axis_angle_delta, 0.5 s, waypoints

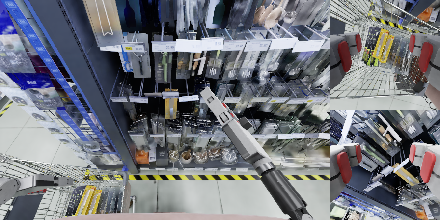R 493 -173 1278, 96 26 -9, 11 -64 -76, 106. L 282 552 890, 24 6 -97, 25 -97 0, 106. Base. Camera 80 1 1718, 64 2 -77, 1 -100 -2

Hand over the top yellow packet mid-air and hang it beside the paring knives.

right position: 0.0 0.0 -11.8; rotation: 0.99 -0.08 -0.10 0.2
left position: 0.0 0.0 -11.9; rotation: -0.19 -0.98 -0.07 0.1
base: 0.0 0.0 0.0
